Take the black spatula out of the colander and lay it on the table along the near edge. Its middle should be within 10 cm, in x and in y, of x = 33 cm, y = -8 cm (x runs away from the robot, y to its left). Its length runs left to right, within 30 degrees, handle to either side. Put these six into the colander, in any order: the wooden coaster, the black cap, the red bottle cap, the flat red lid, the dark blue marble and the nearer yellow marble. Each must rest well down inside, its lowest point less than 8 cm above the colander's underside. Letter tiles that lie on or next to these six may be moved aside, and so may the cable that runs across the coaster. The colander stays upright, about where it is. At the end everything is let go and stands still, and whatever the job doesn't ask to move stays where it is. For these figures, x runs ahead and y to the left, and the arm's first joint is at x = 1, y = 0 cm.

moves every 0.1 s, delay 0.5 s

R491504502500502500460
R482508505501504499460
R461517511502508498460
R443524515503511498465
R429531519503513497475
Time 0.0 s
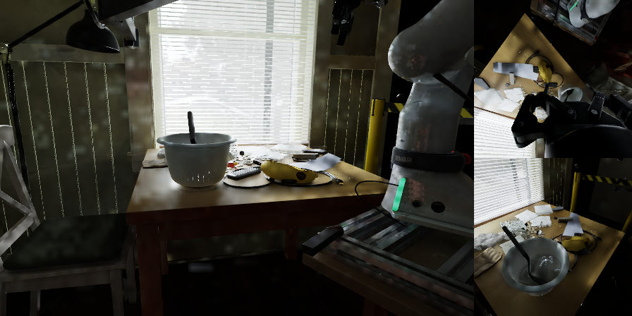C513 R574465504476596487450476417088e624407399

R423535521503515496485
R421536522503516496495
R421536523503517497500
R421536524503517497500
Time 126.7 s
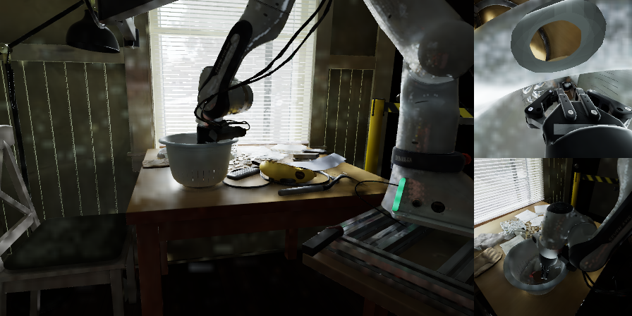C513 R468570505488599512432501426024e544429446

R501498499
R501498499
R501498499
R501498499
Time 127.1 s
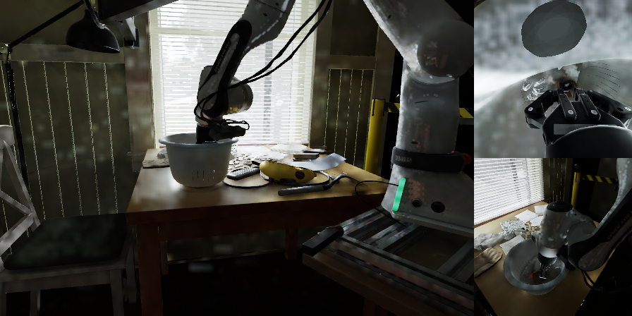C513 R468570505487598512433500426024e544429446

R501498499
R501498499
R502499499
R502499499
R502500499
R502500499
R502500499
R502500499
R502500499500500499514
R502500499500500499514
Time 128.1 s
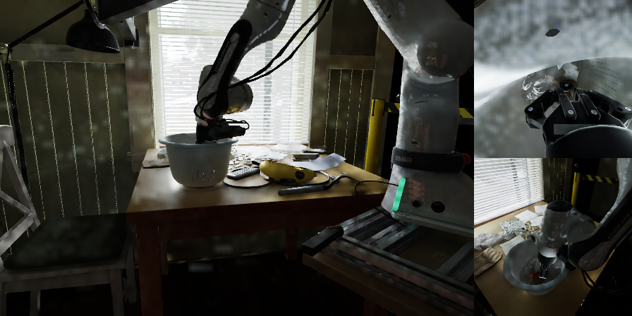C513 R468569505487598512433500426024e544428446

R502500499500500500514
R502500499500500500507
hold
hold
hold
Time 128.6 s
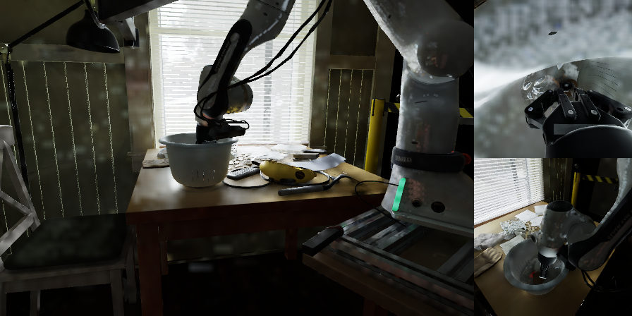C513 R468569505487598512433500426031e544428446

R500489500
R500479500
R500459500
R502442500
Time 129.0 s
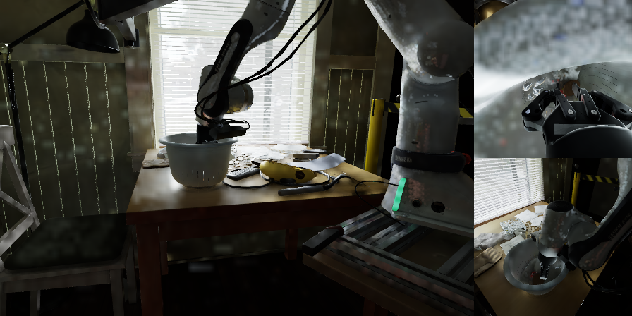C513 R468569505487598512433500426038e545428446

R503428499500500499532
R505421499500500498532
R507424499500500498530
R508429499501500498520
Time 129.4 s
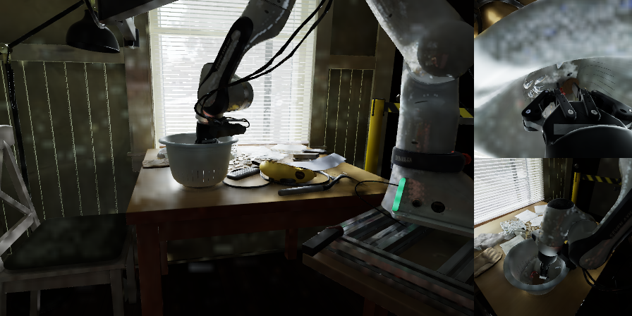C513 R467565505486598512433500426038e547425445

R508442500501501498511
R507452501501502498500
R506465502502502498500
R504474503502502497500
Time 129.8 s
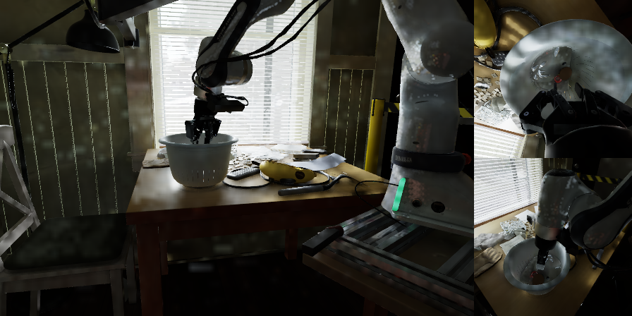C513 R466543505485598511434499425059e556417440

R503486504502502497500
R501494505502502497500
R500499507502502498500
R500501507502502498500
